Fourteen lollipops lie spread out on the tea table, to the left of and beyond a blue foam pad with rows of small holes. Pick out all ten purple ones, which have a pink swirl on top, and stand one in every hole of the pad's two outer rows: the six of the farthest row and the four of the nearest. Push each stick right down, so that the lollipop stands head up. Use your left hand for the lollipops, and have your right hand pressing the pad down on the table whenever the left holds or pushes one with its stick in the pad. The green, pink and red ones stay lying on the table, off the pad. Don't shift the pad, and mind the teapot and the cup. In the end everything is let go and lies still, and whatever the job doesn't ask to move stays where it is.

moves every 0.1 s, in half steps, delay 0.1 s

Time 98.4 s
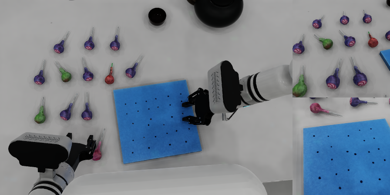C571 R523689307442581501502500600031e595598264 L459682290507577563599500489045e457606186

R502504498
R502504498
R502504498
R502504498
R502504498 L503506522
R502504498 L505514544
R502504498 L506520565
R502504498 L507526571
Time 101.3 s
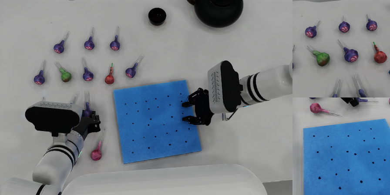C571 R523689307442581501502500600031e595598264 L462687307508577564599499489023e441614203

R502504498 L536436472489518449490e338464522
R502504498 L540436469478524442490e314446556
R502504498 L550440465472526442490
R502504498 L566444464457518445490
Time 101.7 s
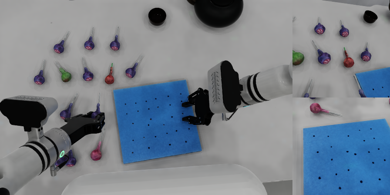C571 R523689307442581501502500600031e595598264 L471675302542574553591463480023e418608209

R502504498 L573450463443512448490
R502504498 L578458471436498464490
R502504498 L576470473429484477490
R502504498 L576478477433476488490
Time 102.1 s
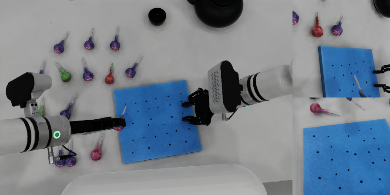C571 R523689307442581501502500600031e595598264 L486667294566572522573431505023e407602227

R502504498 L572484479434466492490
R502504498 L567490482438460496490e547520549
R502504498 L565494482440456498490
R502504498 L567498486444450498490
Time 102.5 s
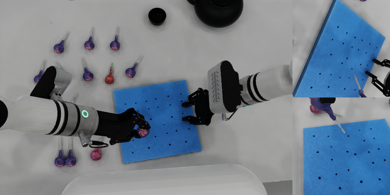C571 R523689307442581501502500600031e595598264 L499664290567574505559443557023e414604240

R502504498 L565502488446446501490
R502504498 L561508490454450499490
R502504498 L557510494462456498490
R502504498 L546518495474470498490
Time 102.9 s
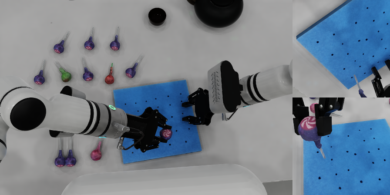C571 R523689307442581501502500600031e595598264 L511665288566575504528471592023e424608244

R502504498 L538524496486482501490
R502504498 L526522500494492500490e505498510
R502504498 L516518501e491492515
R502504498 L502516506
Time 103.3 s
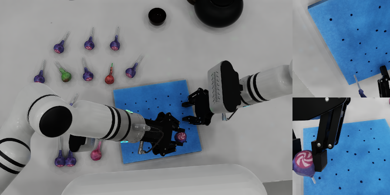C571 R523689307442581501502500600031e595598264 L518669287566575504517481597023e429610244

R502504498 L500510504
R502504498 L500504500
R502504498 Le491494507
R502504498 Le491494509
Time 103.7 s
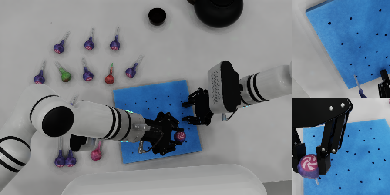C571 R523689307442581501502500600031e595598264 L518671287566575504517481597023e428610245

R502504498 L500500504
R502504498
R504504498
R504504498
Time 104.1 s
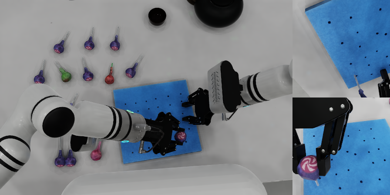C571 R523689307442581501502499600031e595598264 L518671288566575504517480597023e428609246

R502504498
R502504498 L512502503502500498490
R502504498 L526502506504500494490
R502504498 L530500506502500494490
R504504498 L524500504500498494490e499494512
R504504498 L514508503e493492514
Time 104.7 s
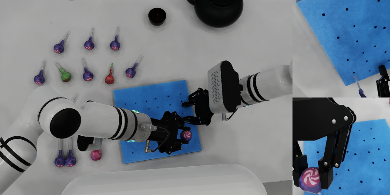C571 R523689307442581501502499600031e595598264 L522671288568573505516478596023e429610246

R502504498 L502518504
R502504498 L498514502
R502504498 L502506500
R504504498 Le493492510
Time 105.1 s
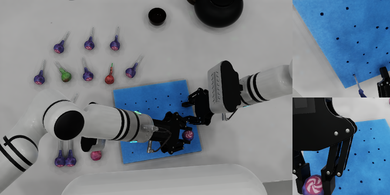C571 R523689307442581501502499600031e595598264 L523673289569572506515478596023e428609247

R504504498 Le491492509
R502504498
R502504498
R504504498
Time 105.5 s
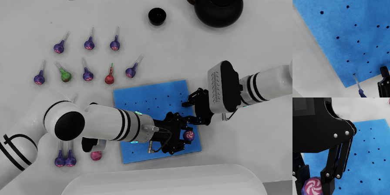C571 R523689307442581501502499600031e595598264 L523674289569572506515478596023e427608248

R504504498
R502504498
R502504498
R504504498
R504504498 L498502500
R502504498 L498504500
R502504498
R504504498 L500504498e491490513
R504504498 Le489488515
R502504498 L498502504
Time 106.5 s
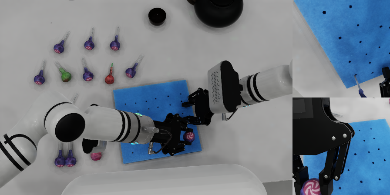C571 R523689307442581501502499600031e595598264 L524674288569572505515478596023e427607249

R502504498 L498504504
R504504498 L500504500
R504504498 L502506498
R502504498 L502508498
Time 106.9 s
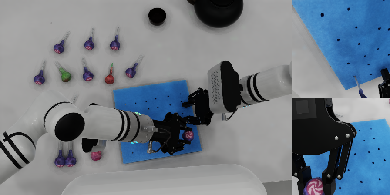C571 R523689307442581501502499600031e595598264 L523675289569572506515478596023e426606250

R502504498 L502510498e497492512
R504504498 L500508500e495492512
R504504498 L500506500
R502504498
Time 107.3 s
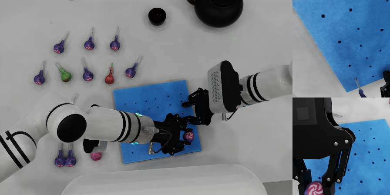C571 R523689307442581501502499600031e595598264 L524676289569572506515478596023e426606251

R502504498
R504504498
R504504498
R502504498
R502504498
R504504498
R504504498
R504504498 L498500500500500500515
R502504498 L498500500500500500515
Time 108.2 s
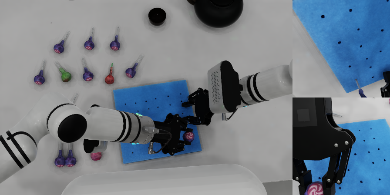C571 R523689307442581501502499600031e595598264 L524677289569572506515478596024e426606251

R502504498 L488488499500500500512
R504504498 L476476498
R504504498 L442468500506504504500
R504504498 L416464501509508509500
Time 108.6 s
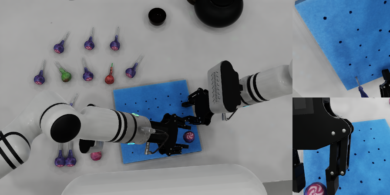C571 R523689307442581501502499600031e595598264 L521674288569572505516477596036e422604251

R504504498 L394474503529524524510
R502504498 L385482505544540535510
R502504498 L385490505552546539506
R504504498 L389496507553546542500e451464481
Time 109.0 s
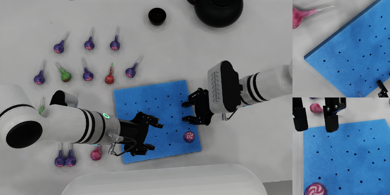C571 R523689307442581501502499600031e595598264 L501669288558581510540461583045e410596250

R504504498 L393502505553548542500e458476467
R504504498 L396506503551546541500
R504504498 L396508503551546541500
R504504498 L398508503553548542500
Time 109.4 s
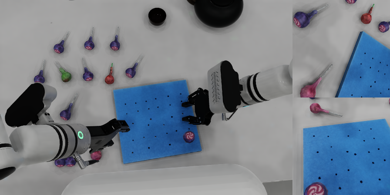C571 R523689307442581501502499600031e595598264 L478670289536589529580455538046e400590241

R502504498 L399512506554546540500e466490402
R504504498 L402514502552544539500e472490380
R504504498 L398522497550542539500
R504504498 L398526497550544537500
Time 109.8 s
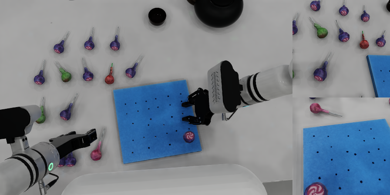C571 R523689307442581501502499600031e595598264 L461672290526583549596471497046e395587225

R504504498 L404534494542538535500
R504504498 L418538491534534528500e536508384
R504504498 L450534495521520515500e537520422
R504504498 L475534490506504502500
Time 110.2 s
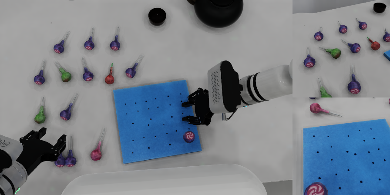C571 R523689307442581501502499600031e595598264 L441680290523572565594499467046e397586203

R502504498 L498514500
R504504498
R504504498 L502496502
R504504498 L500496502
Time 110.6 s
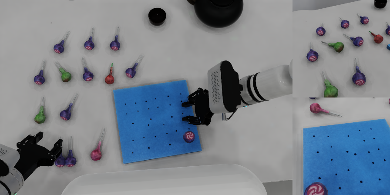C571 R523689307442581501502499600031e595598264 L441682290524571566594500465046e399588201

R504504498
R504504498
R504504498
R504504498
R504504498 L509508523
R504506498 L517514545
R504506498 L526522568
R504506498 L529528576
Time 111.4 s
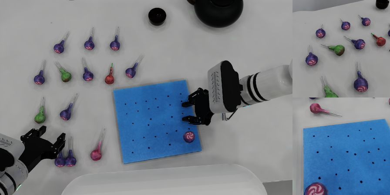C571 R523689307442581501502500600031e595598264 L443683295524571566594500465046e399591206

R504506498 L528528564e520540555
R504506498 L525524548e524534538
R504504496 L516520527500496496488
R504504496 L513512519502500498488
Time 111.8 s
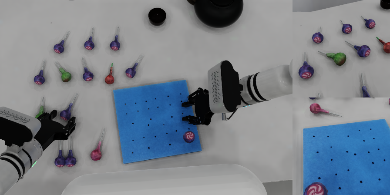C571 R523689307442581501502500600031e595598264 L447689307524571566594500466042e402597216

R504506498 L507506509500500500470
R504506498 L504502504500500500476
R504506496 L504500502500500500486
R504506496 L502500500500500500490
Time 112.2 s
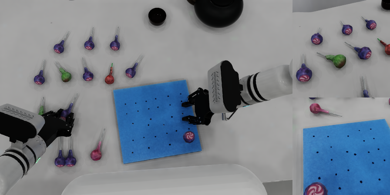C571 R523689307442581501502500600031e595598264 L447690308524571566594500466023e404599217

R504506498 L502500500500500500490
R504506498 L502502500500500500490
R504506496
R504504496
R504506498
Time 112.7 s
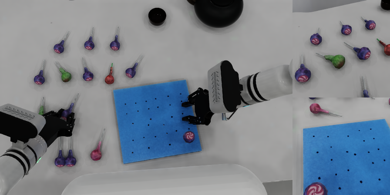C571 R523689307442581501502500600031e595598264 L448690308524571566594500466023e403598217

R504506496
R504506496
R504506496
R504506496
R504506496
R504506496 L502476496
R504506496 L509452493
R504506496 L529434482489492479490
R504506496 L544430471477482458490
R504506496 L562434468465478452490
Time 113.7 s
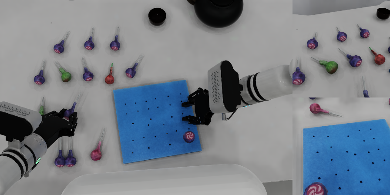C571 R523689307442581502502499600031e595598264 L453681305529572564595488471023e399593219

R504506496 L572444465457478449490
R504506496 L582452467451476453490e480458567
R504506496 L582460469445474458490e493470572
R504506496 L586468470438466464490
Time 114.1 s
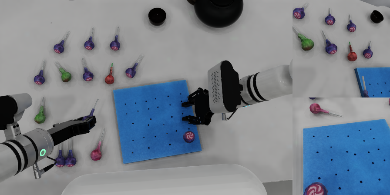C571 R523689307442581502502499600031e595598264 L468671297545577546587450499023e393583230

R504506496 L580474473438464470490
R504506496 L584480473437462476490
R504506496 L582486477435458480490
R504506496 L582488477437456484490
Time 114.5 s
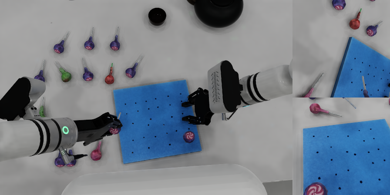C571 R523689307442581502502499600031e595598264 L483667292551583523567444549023e397583245

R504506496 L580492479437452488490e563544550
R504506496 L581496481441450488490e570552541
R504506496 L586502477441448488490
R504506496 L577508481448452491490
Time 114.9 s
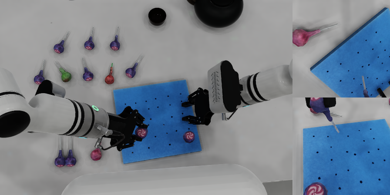C571 R523689307442581502502499600031e595598264 L498666289554584506535472589023e409591255

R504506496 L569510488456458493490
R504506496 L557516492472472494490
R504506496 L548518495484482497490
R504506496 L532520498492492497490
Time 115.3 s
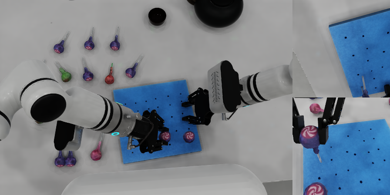C571 R523689307442581502502499600031e595598264 L511670287557582498506498600023e420597259

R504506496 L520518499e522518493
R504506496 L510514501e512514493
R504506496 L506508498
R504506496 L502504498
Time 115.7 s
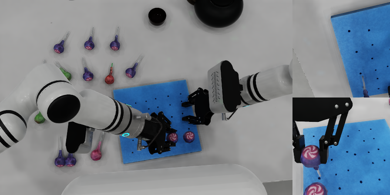C571 R523689307442581502502499600031e595598264 L514673287557582497506499600023e423600258

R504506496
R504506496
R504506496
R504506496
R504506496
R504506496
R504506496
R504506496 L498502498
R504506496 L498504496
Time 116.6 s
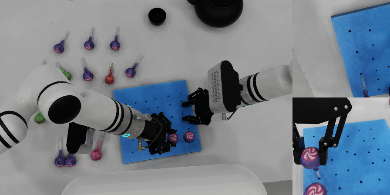C571 R523689307442581502502499600031e595598264 L514673287558582497506499600023e423600258

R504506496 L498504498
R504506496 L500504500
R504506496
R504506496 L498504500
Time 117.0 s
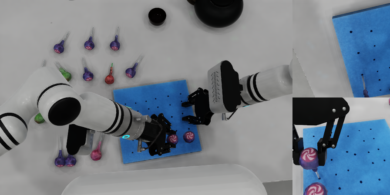C571 R523689307442581502502499600031e595598264 L514673286558582497506499600023e423600258

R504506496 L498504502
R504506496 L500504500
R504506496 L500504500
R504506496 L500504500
